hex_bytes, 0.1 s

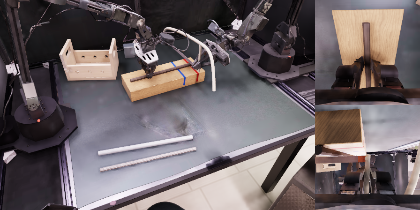R 138 501 758, -86 33 -39, 40 -6 -92, 3. L -40 532 749, 12 99 5, -38 0 92, 12. Camera 596, -1 68 73, 100 1 0

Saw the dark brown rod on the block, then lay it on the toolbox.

811879808854854835FFF800800800800800800FFF
